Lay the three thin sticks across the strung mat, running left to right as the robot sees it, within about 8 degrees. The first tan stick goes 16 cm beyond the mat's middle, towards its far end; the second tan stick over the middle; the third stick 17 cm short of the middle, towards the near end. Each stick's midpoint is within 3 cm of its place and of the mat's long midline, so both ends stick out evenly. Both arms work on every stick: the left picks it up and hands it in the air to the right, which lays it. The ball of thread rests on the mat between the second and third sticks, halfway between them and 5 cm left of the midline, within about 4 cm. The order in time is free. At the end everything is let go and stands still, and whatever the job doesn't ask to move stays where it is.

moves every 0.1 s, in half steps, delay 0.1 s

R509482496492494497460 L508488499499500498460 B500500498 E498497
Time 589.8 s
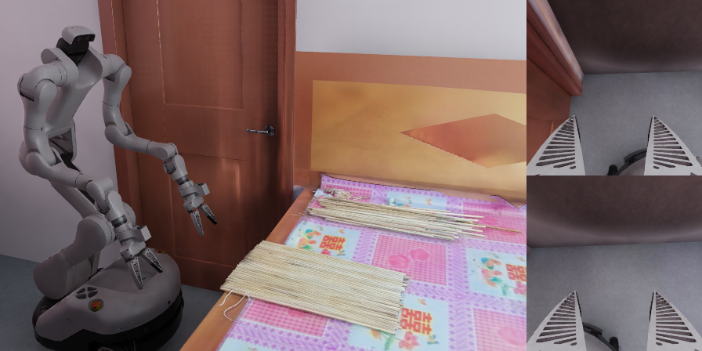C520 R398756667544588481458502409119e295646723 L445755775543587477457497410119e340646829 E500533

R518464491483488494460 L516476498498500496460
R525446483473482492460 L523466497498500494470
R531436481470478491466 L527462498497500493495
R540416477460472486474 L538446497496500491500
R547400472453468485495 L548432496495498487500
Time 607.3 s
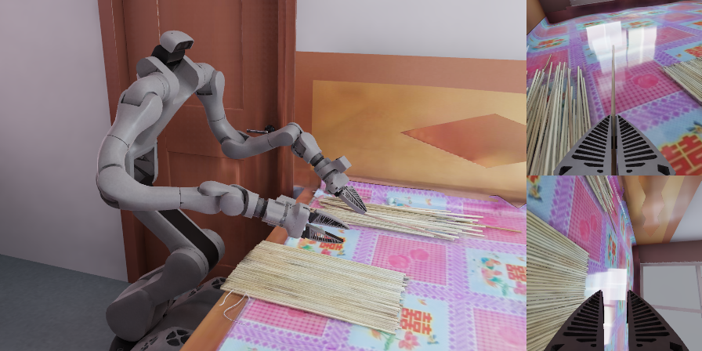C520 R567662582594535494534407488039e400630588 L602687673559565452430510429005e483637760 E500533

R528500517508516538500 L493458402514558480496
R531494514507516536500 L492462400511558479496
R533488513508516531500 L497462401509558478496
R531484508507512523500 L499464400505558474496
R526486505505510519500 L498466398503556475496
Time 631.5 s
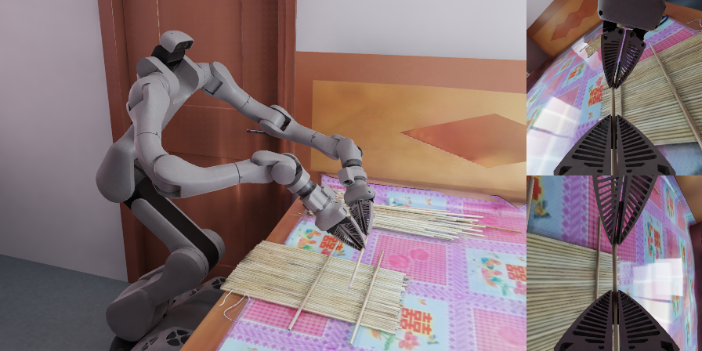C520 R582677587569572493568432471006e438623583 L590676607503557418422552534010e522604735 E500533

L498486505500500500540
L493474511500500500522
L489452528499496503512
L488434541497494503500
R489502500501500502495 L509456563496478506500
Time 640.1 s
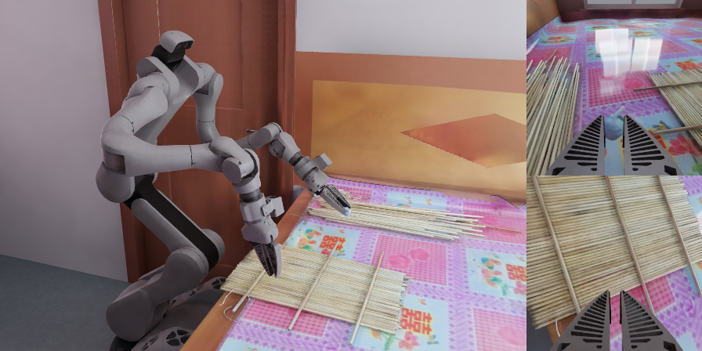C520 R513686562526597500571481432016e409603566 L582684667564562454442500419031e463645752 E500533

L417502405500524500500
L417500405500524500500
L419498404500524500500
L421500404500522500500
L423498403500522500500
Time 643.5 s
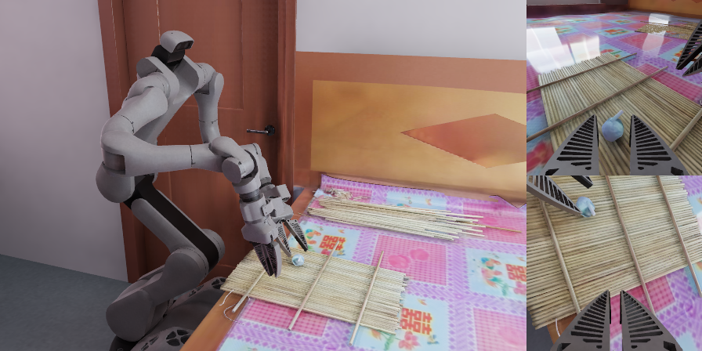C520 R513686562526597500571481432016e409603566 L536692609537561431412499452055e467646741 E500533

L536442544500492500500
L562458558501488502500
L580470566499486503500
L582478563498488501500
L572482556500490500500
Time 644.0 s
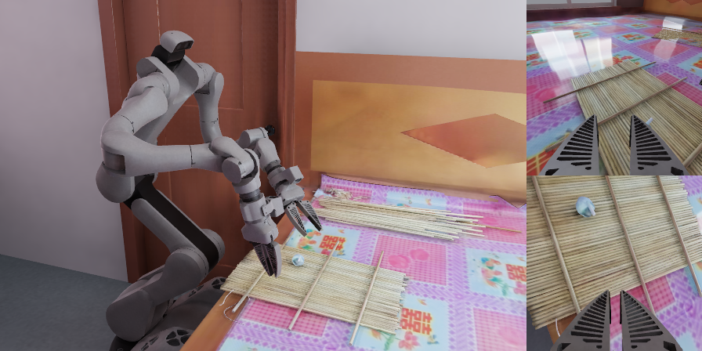C520 R513686562526597500571481432016e409603566 L551681624544562435418499443055e469645743 E500533

L548486537500492500500
L527488522
L510494509
L503496501
L497498497
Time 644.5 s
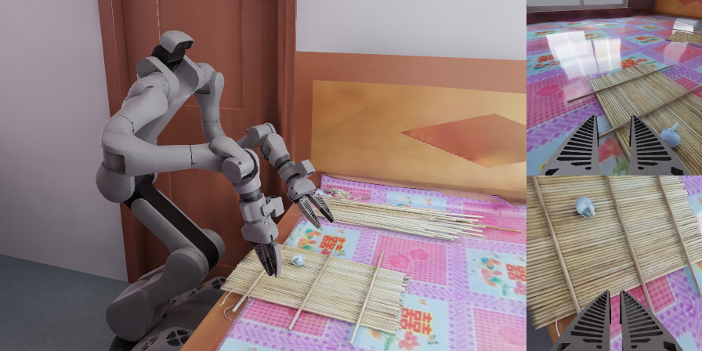C520 R513686562526597500571481432016e409603566 L560679631548562437421500439055e472644746 E500533

L497498497
L497498497
L497500497
hold
hold
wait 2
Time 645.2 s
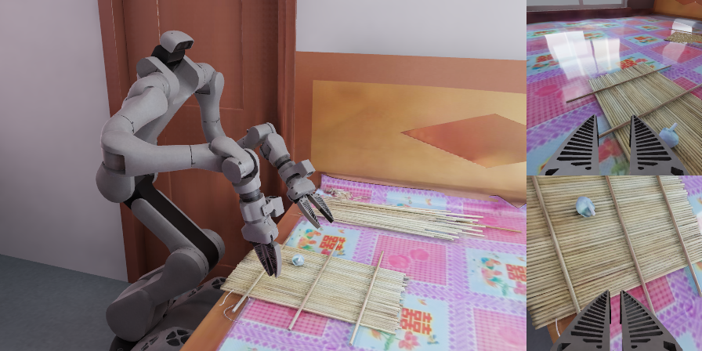C520 R513686562526597500571481432016e409603566 L560679631547562437420499439055e472644746 E500533

hold
hold
hold
hold
hold
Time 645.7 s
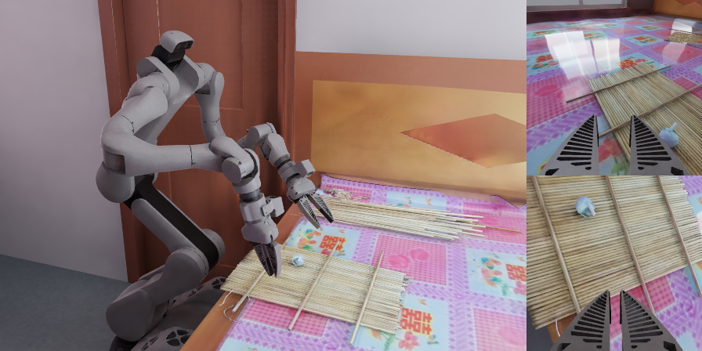C520 R513686562526597500571481432016e409603566 L560679631547562437420499439055e472644746 E500533

hold
hold
hold
hold
hold
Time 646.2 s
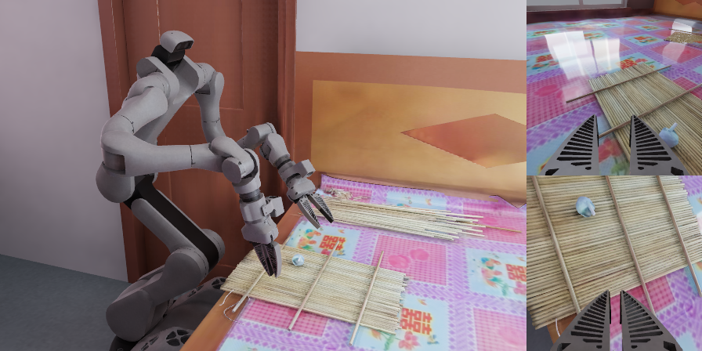C520 R513686562526597500571481432016e409603566 L560679631547562437420499439055e472644746 E500533

done
